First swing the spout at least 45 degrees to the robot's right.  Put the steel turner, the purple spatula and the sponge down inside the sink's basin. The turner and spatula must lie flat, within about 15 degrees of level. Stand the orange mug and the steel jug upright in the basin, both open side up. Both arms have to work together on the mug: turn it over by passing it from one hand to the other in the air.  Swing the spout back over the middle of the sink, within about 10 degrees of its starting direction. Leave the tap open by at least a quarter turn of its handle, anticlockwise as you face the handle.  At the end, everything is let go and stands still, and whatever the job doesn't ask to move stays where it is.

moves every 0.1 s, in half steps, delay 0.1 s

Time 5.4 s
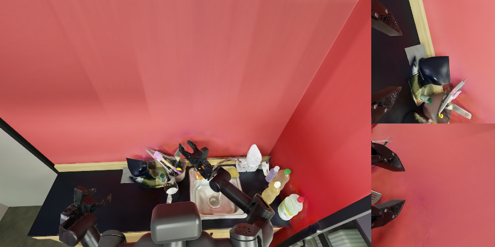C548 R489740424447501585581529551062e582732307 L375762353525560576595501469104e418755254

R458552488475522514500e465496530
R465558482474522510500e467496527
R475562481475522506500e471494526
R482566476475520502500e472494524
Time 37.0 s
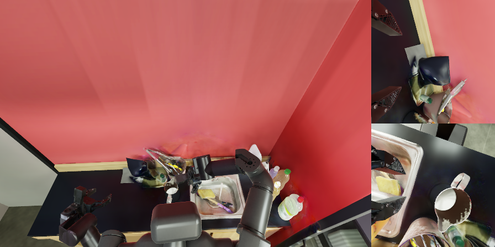C548 R499784364482598495462498592048e571672336 L375762353525560576595501469104e418755254

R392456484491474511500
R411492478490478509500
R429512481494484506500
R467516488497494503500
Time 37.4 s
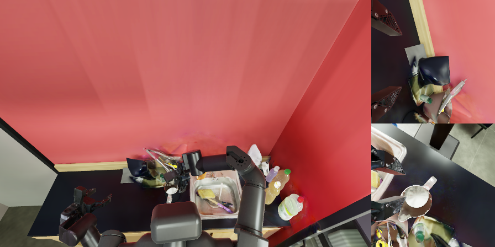C548 R481780361477596486448500586048e563671338 L375762353525560576595501469104e418755254

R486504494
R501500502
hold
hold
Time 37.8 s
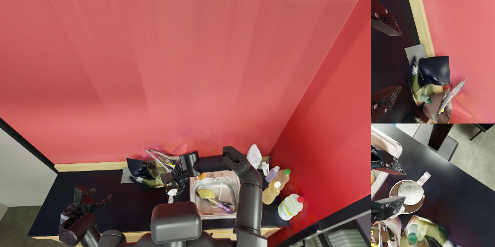C548 R479781360477596486447500585048e560673339 L375762353525560576595501469104e418755254

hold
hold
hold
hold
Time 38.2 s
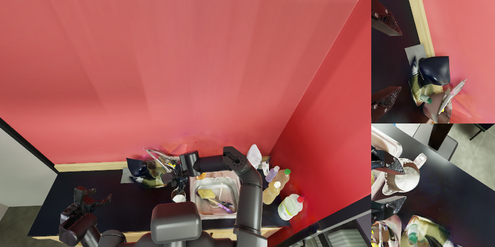C548 R479781360477596486448500585048e561673339 L375762353525560576595501469104e418755254

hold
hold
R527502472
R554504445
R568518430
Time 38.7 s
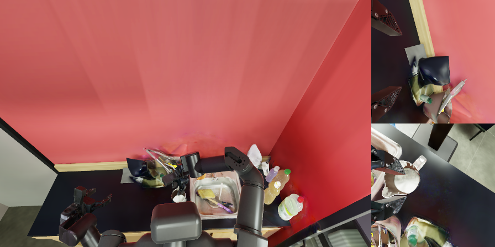C548 R484781355476596486447500585048e565673338 L375762353525560576595501469104e418755254

R563530429
R530558450
R500578475
R489570485
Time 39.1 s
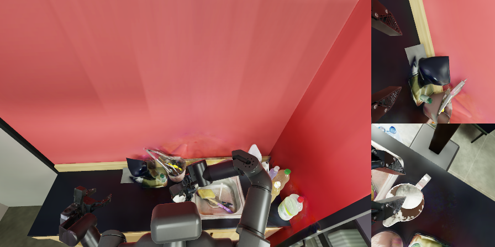C548 R490791346476596486448499585048e570674336 L375762353525560576595501469104e418755254

R491552486
R494526494497498499460
R499510496497498499460
R500502500500500500462
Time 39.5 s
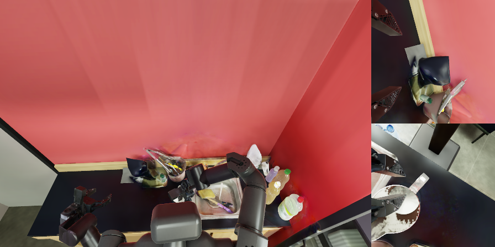C548 R489797344476596485447501585020e567680338 L375762353525560576595501469104e418755254

R502502499502500499481
R503502501502500499494
R503502501500500500495
R503502501500500500495
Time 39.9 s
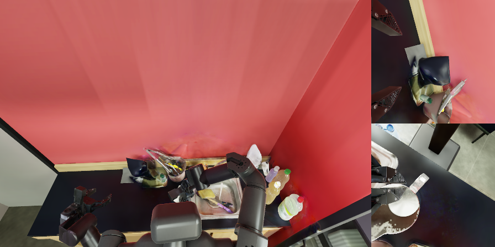C548 R488797344476596485447500585006e567679338 L375762353525560576595501469104e418755254

R503500501500500500495
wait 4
R509472501
R515444501499502498495
R557440507497506499495
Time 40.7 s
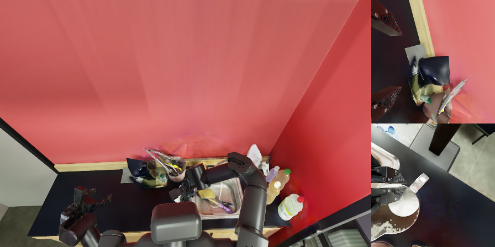C548 R491793343478596484448502585006e572677336 L375762353525560576595501469104e418755254

R599450513497508499495
R632472519497512497495
R631478521497510499495
R633490529497510499495
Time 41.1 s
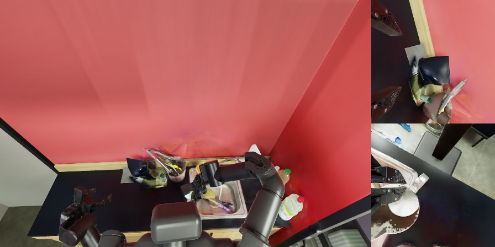C548 R515787346479596483453505588006e587670328 L375762353525560576595501469104e418755254

R631498536498508501495
R631506542500508500495
R632510546500510500495
R630512546501508502495
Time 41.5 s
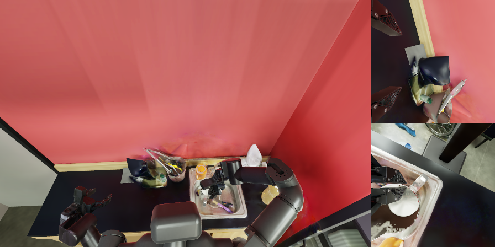C548 R541788353478596482456507590006e600671317 L375762353525560576595501469104e418755254

R631516548503508501495
R622534547502508499495
R613550546501506497495
R575586539502504493495
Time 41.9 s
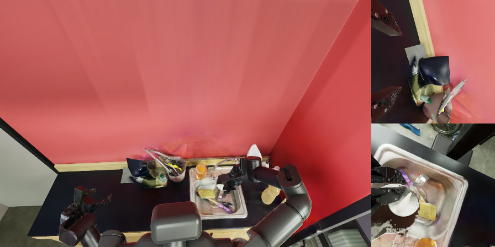C548 R567794362478596485460505592006e604677314 L375762353525560576595501469104e418755254

R540616533503502491495
R505618515502498493495
R499612504
R494584500
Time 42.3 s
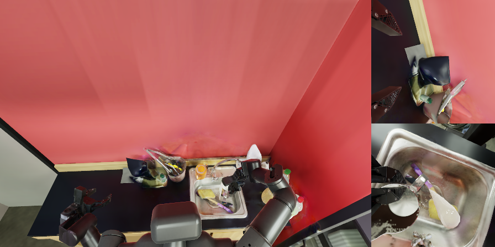C548 R573816367483598488462505592006e597688321 L375762353525560576595501469104e418755254

R493564498
R492544501
R490536503
R490520503
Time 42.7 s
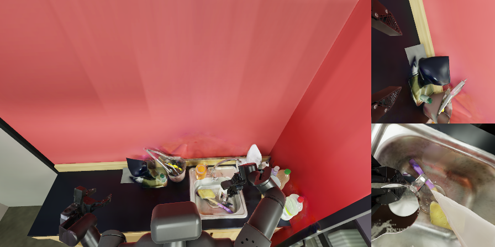C548 R573827367483598487462506592006e592697323 L375762353525560576595501469104e418755254

R489506504
R492500502
R494500502
R494500502
R494500502
R494500502
R496500501
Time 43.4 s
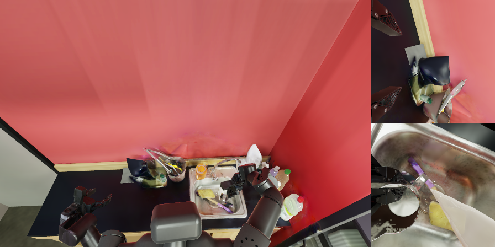C548 R572828367483598487461506592006e591699324 L375762353525560576595501469104e418755254

hold
hold
hold
R499498503500500500531
R499500503500500500531
